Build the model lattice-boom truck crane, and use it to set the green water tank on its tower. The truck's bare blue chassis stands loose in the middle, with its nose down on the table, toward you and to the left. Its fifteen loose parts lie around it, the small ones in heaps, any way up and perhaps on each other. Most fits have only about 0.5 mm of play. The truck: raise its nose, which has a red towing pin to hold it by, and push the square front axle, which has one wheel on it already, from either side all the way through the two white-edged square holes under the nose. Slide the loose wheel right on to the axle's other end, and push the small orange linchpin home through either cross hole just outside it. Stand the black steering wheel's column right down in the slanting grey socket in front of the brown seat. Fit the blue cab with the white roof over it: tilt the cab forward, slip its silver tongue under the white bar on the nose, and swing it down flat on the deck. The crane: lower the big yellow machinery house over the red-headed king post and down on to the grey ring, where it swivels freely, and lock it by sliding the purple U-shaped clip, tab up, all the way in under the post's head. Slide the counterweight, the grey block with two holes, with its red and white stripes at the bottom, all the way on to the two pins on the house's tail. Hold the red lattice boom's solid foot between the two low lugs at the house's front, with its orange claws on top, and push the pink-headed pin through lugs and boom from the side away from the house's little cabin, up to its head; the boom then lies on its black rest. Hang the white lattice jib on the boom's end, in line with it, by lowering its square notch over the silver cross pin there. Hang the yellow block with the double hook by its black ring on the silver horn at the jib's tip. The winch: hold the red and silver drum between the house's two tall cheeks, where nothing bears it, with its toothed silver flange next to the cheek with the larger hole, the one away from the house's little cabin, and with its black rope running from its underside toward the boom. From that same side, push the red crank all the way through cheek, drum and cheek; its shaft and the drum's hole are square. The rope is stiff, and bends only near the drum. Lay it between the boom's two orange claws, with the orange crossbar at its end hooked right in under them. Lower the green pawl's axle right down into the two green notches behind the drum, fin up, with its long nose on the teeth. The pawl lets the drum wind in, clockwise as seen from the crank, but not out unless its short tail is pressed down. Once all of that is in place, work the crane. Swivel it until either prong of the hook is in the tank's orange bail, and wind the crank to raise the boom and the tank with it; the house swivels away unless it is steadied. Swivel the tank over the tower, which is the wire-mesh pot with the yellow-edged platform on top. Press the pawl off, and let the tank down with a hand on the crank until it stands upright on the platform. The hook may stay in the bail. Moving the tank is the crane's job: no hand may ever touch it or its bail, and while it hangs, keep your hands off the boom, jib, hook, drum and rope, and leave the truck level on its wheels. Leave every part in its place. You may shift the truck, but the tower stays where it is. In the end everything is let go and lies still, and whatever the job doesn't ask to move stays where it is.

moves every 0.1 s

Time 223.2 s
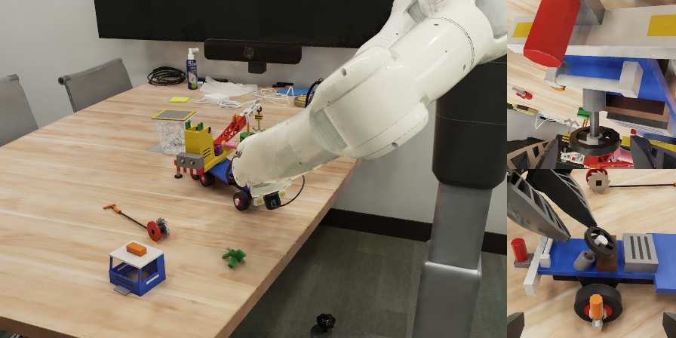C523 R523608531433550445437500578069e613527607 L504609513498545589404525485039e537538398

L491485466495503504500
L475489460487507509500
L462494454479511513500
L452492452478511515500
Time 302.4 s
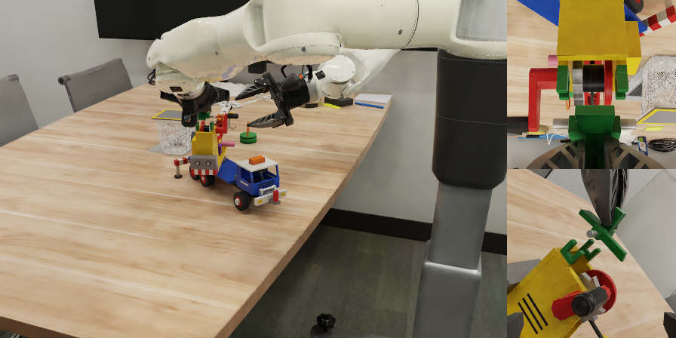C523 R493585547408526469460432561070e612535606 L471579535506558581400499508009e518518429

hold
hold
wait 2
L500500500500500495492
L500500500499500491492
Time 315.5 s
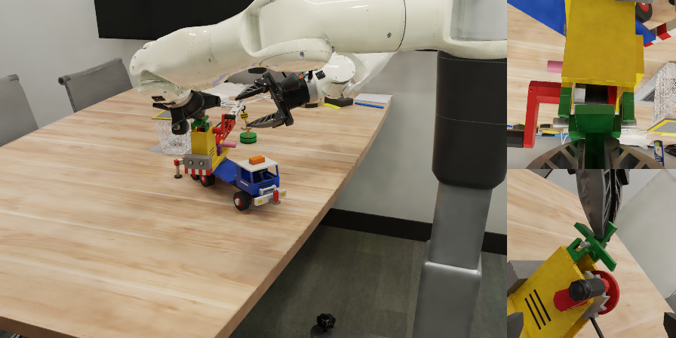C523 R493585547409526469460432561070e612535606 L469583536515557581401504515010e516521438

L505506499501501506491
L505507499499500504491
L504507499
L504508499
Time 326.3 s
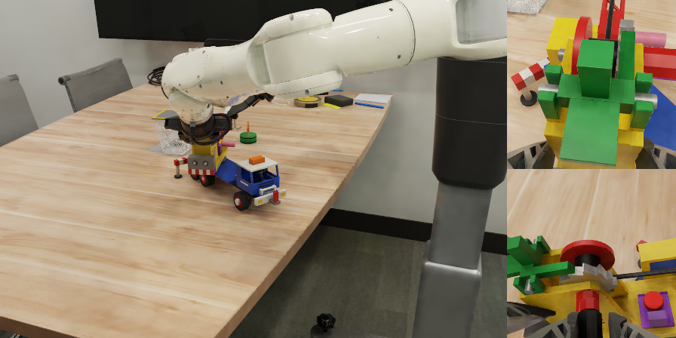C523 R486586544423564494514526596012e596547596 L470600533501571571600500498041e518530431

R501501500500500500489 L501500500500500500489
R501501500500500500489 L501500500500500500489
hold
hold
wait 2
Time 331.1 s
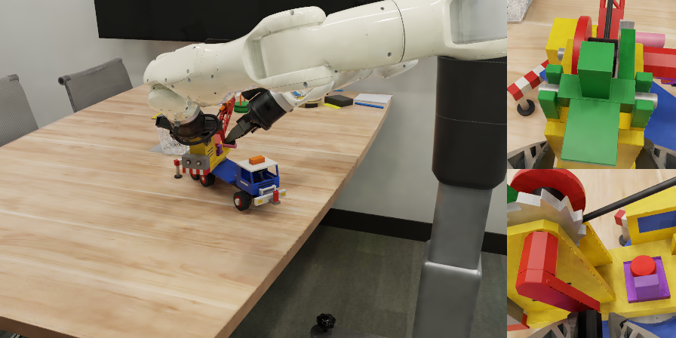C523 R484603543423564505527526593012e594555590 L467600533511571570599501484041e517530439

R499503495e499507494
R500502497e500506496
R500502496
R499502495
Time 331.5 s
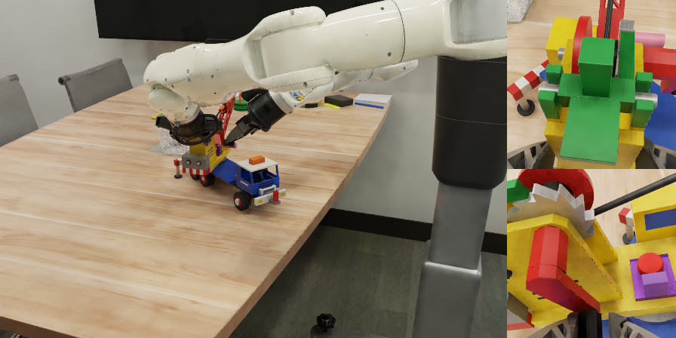C523 R484603542423564505528526593012e594557589 L467600533511571570599501484041e517530439

R499502494
R499502495
R500501497
hold
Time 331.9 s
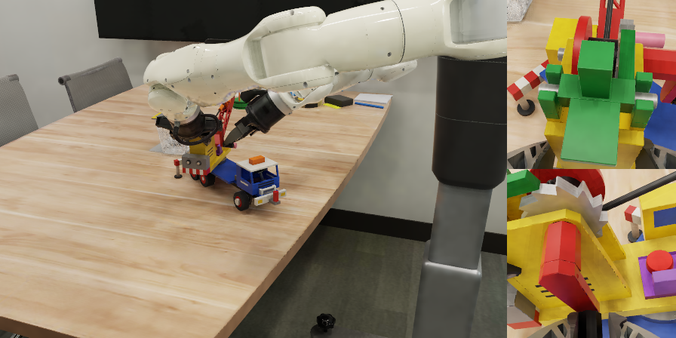C523 R483604541423564505528526593012e593557588 L467600533511571570599501484041e517530439

hold
hold
hold
R502501501500497499490 L502500500500498500490
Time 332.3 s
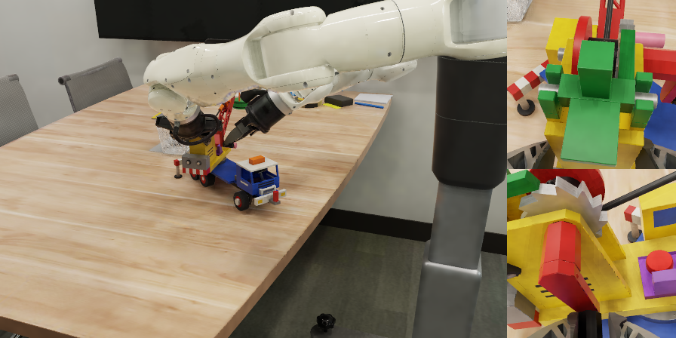C523 R483604541423564505527526593012e593557588 L467600533511571570599501484041e517530439

R504501502500494499490 L504500499500495500490
R505501504500492500490 L507500499500492499490
R506501504500491500490 L508500499501491499490
R506501505500490499490 L510500499501490500490
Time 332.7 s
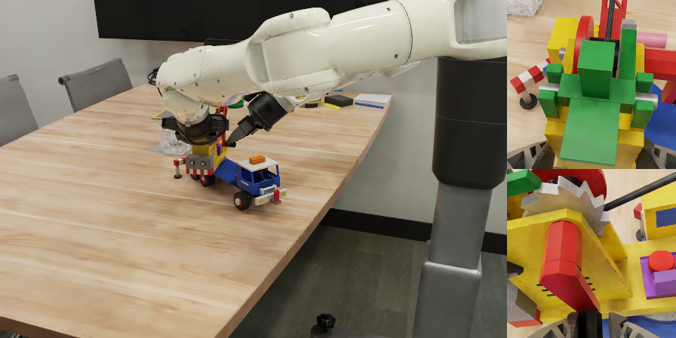C523 R485604542423564495516526595012e596554592 L469600533502571571600501496041e518530432

R507501505500489499490 L511500499500490500490
R507501506500489500490 L511500499500490499490
R506501506501489500490 L511500499501489499490
R506501506501488499490 L512500500501489499490
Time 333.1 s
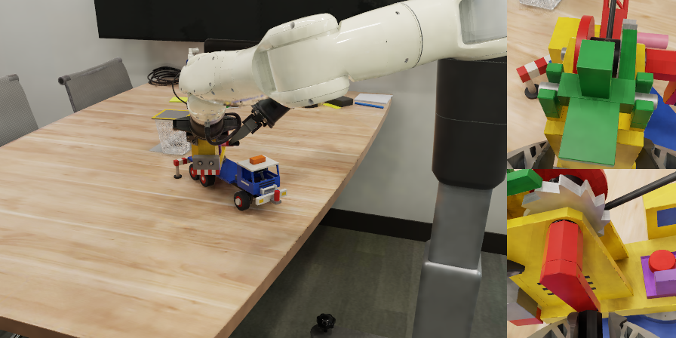C523 R487604544425564483500526596012e600550596 L473600533491570570599501513042e520531425

R506501507501488499490 L512500500500489499490
R506501508501489500490 L512500501500490499490
R505501507500489500490 L511500501500490500490
R505501508500489499490 L511500501501489500490
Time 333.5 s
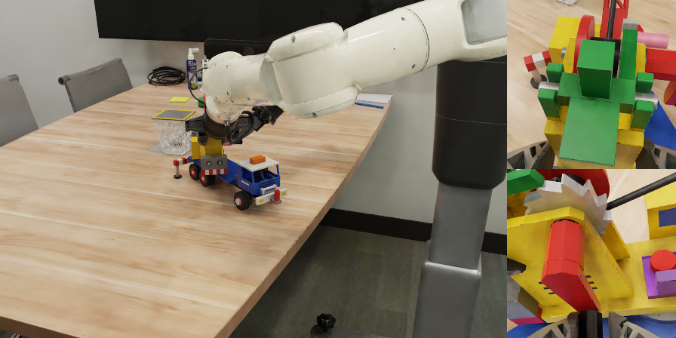C523 R489604546429564470484526595012e603546599 L476600533479571568596501529042e522534421

R505501508501489499490 L512500502501489500490e506515494
R504501509501489500490 L511500502500490499490e506516497
R504501509501489500490 L511500503500490499490
R503500509501490499490 L511500503501490499490
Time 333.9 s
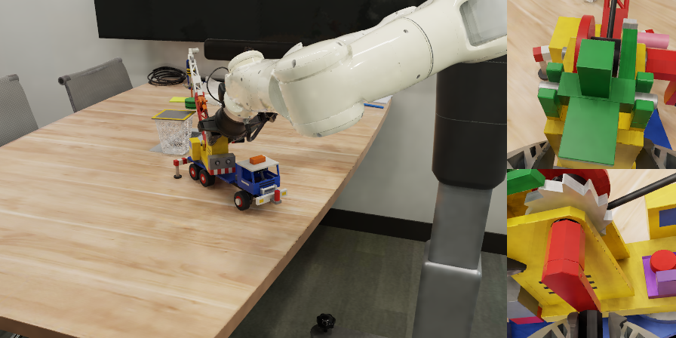C523 R490604548434564460470526592012e603543601 L480600534470571564591501542041e524539420

R503500508501491499490e499498500 L510500503501491499490
R502501507501494500490e500501500 L507500503500494499490
R501501505500495500490 L506500503500495499490
R501501505500494499490 L506500503500495500490
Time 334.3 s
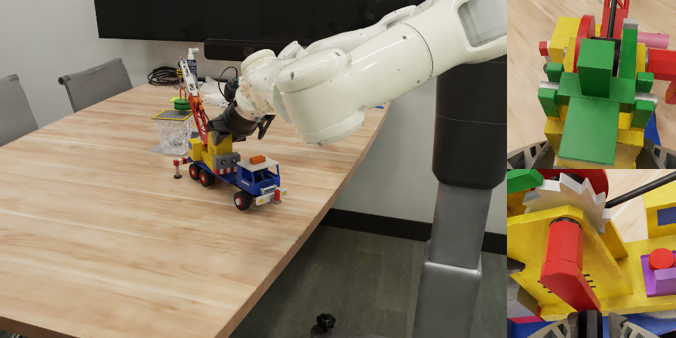C523 R491604551439564453459526588012e603542601 L482600535462571560585501553041e525543421

R501501505500494499490 L506500502501495500490
R501501505501494500490 L506500503501495499490
R501501505501494500490 L506500503500495499490
R501501504501496500490 L505500503500496499490
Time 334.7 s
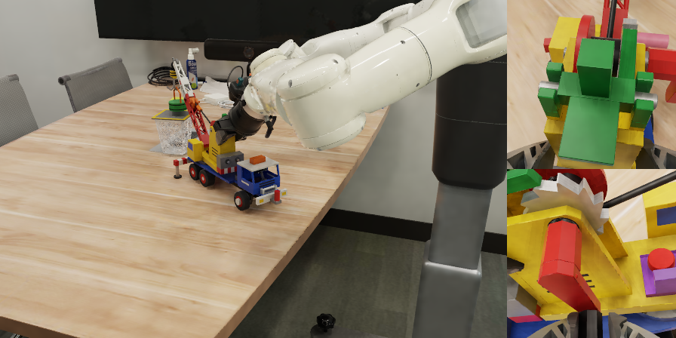C523 R491604552444564448452526584012e601541601 L484600535457571557580501560041e525545423

L503500501
L502500501
hold
hold
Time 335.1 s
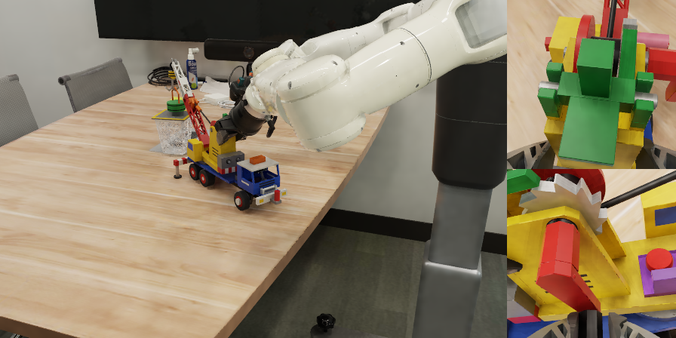C523 R491604553444564448452526584012e601541601 L484600536457571556580501561041e525546424

hold
hold
hold
hold
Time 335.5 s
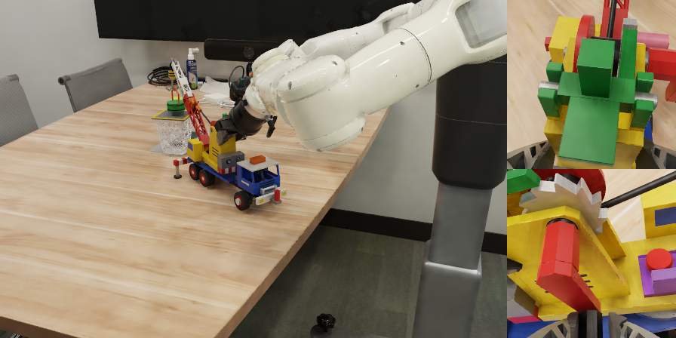C523 R491604553444564448452526584012e601541601 L484600536457571556580500561041e525546424

hold
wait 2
R499500500500499500490 L502500501501499500490
R499500500500497500490 L503500501501497500490
R499500500 L503500501
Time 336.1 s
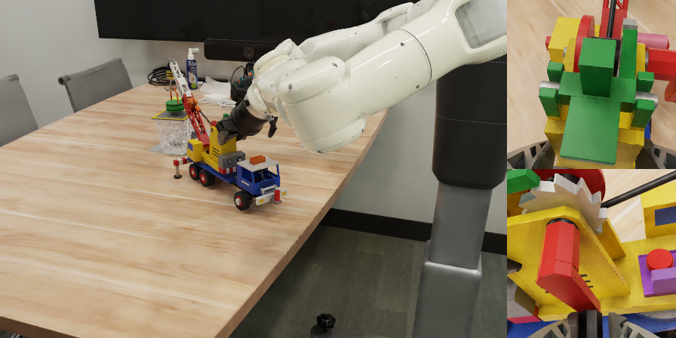C523 R491604553445564447450526583012e600540601 L485600536456570556578500562041e525546424

hold
hold
hold
hold
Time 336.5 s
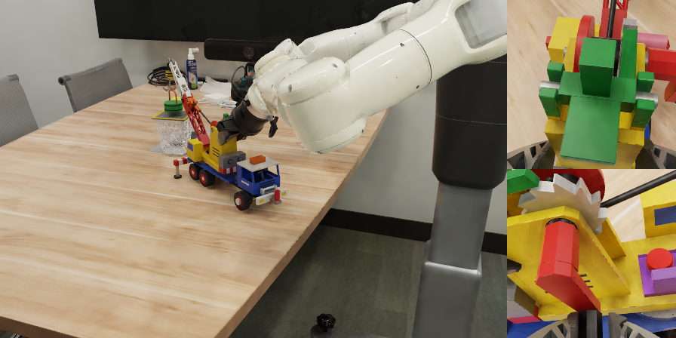C523 R491604553445564446449526582012e600540601 L485600536456570556578500563041e525546424

hold
hold
hold
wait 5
L501500501500501500514
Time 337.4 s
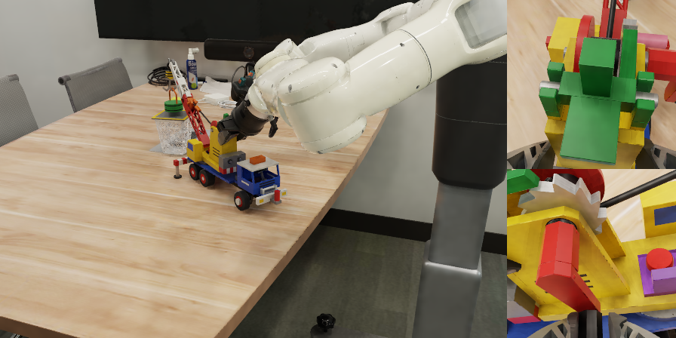C523 R491604553445564446449526582012e600540601 L485600536456570556578499563043e525546424

L501500501500501500512
L500500500499500500508
L497501498
L496500498
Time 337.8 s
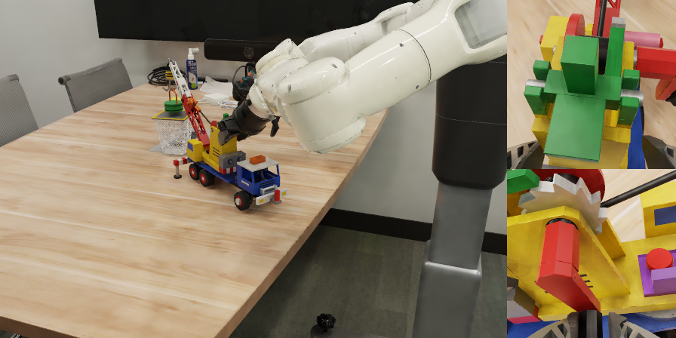C523 R491604553445564446449526582012e600540601 L486600537457571556579499562053e525546424

L497500498
L497500498
L498500498
L503490491
L510479485
L509469489499501499500
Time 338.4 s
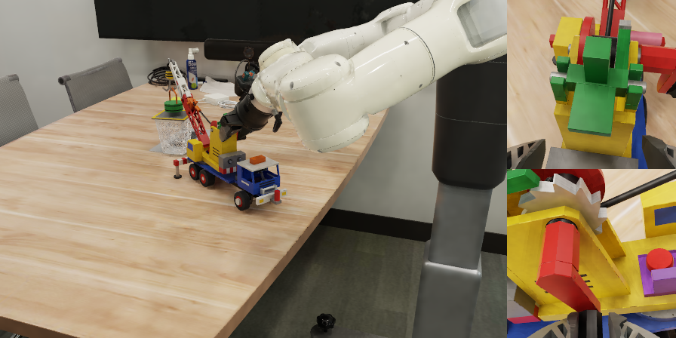C523 R491604553445564446449526582012e600540601 L488595532457572555578500562053e526544421

L505467494497501497500
L499468498497501498500
L498472501497501498500
L499484503
